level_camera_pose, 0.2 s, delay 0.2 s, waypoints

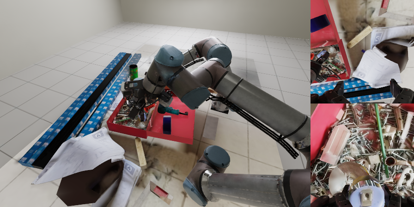R -103 810 765, -1 100 0, -22 0 98, 65. L -82 453 464, -42 89 19, -40 0 -92, 87. Camera 872, 0 66 75, 100 0 0
R474703441499600500478500598065 L479613366458589519460500408087

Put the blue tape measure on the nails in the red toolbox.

R474704443500600500478500598082 L479613366458589519460500408088
